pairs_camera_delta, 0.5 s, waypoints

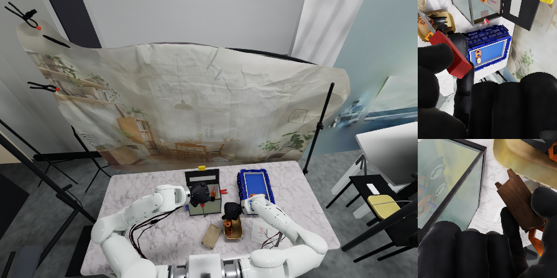R 126 496 1193, -5 82 57, 95 21 -21, 24, tips -14 -138 197, -4 -166 189, -30 -137 94, -13 -136 82, 2 -128 80. L -34 305 940, -3 66 75, 81 -43 40, 15, tips -26 154 183, -18 166 177, -29 139 86, -18 136 76, 1 131 70. Camera 1337, -2 -70 -71

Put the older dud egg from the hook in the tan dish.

R: position x=+41 y=+28 z=+28 rotation rx=+22.4 ry=+0.0 rz=-24.4 grip=-24 index index_x=+0 index_y=+0 index_z=+0 little little_x=+0 little_y=+0 little_z=+0 | L: position x=+0 y=+0 z=+0 rotation rx=-0.1 ry=+0.0 rz=+0.0 grip=-15 thumb thumb_x=-1 thumb_y=+0 thumb_z=+0 index index_x=+0 index_y=+1 index_z=+0 little little_x=+0 little_y=+0 little_z=+0
